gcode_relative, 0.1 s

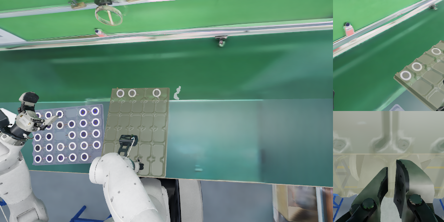R 265 29 119, -16 0 -99, -1 -100 0, 5. L 519 312 301, 76 -64 -11, -64 -77 0, 126. Camera 453 -205 835, 6 15 -99, 0 -99 -15

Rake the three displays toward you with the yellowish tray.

T1 G91 G1 X-3.4 Y1.1 Z-0.3 A0.0 B0.0 C0.0 S2.7
